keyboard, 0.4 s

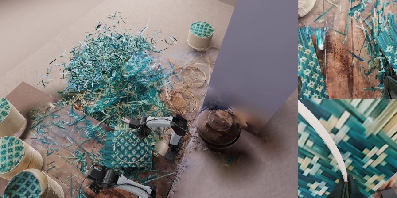R -38 1604 707, -1 100 4, 78 -1 62, 3. L -293 1390 339, -41 89 22, 51 2 86, 98. Camera 1751, 0 84 54, 100 0 0

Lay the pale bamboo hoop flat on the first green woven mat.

R> d1 f1 x3
